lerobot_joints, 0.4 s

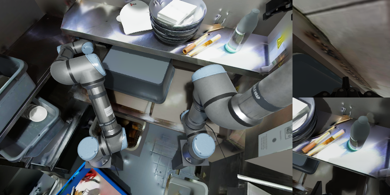R joints 10 -95 18 -18 -63 -78, 282 -431 739, 46 1 -89, -2 -100 -2, 88. L joints -72 -134 -72 -63 37 -3, 824 213 146, 28 -76 -59, 21 -56 80, 0. Camera -172 -11 1067, 48 0 -88, -2 -100 -1
{"right_j1.pos": 10.3, "right_j2.pos": -94.6, "right_j3.pos": 18.2, "right_j4.pos": -18.0, "right_j5.pos": -63.1, "right_j6.pos": -77.6, "right_grip.pos": 100, "left_j1.pos": -71.6, "left_j2.pos": -133.7, "left_j3.pos": -72.0, "left_j4.pos": -62.5, "left_j5.pos": 36.6, "left_j6.pos": -3.0, "left_grip.pos": 0}

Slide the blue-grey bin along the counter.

{"right_j1.pos": 10.3, "right_j2.pos": -94.6, "right_j3.pos": 18.2, "right_j4.pos": -18.0, "right_j5.pos": -63.1, "right_j6.pos": -77.6, "right_grip.pos": 100, "left_j1.pos": -66.2, "left_j2.pos": -121.3, "left_j3.pos": -91.6, "left_j4.pos": -61.0, "left_j5.pos": 36.6, "left_j6.pos": 4.6, "left_grip.pos": 0}
